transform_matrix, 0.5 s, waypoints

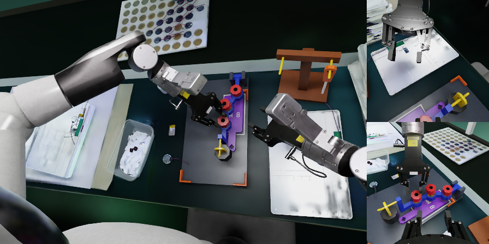R 351 -146 168, 51 73 -45, 83 -56 4, 40. L 373 -30 112, -34 -59 -73, -88 48 3, 27. Camera 145 -199 773, 29 36 -89, 11 -93 -34
right matrix: 0.221 0.830 0.512 0.351 0.391 -0.556 0.734 -0.146 0.894 0.038 -0.447 0.168; gripper: 0.040
left matrix: -0.337 -0.876 -0.344 0.373 -0.651 0.481 -0.587 -0.030 0.680 0.026 -0.733 0.112; gripper: 0.027

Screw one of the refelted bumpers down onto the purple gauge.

right matrix: 0.011 0.974 0.226 0.345 0.577 -0.191 0.794 -0.081 0.817 0.122 -0.564 0.163
left matrix: 0.258 -0.948 -0.186 0.373 -0.683 -0.043 -0.729 0.098 0.683 0.315 -0.659 0.142; gripper: 0.000
